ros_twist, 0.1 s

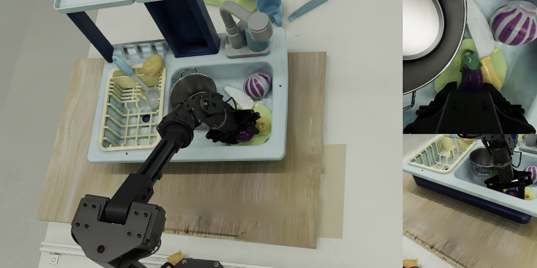R 309 -73 50, 12 -28 -95, 36 -88 31, 34. Camera -2 -252 814, 35 30 -88, 11 -95 -28

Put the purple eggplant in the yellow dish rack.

twist: {linear: {x: 0.008, y: 0.003, z: 0.089}, angular: {x: 0.02, y: -0.02, z: -0.04}}
gripper: {position: 0.000}
